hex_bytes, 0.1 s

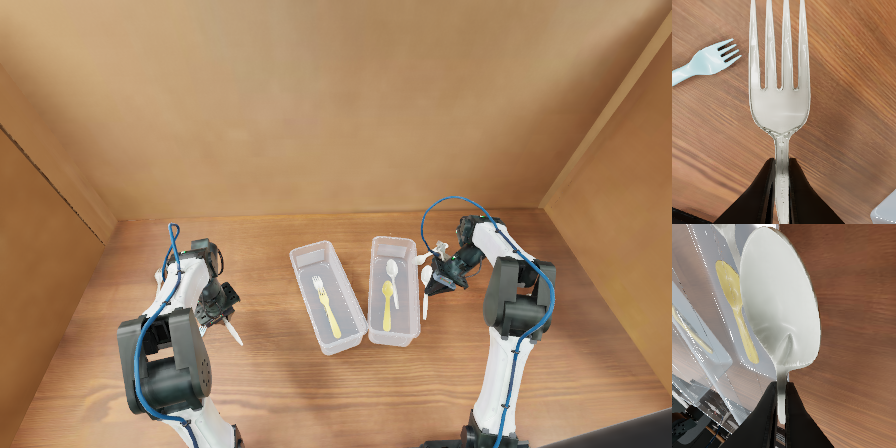R 270 804 459, -51 84 -17, 86 49 -16, 6. L -279 791 367, 1 100 -1, 75 0 66, 9. Camera 891, 1 75 66, 100 -1 0

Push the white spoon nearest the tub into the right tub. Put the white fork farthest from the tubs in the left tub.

7F57EC7EB7D97FD80AFFF7F18267F17FC80380BFFF
